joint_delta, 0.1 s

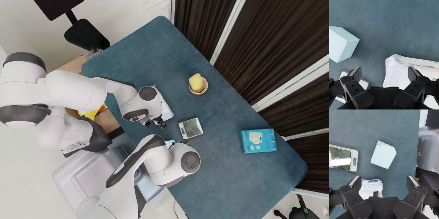R joints 11 -19 -1 -154 22 135 41, 385 -136 219, -1 27 -96, -100 3 2, 82. L joints -29 3 2 -148 -17 154 116, 408 38 120, 0 -14 -99, -13 98 -14, 85. Camera 311 -193 1189, 15 24 -96, 84 -54 0

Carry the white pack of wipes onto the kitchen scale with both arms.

R540593483542612552419459 L518485515489453483495501
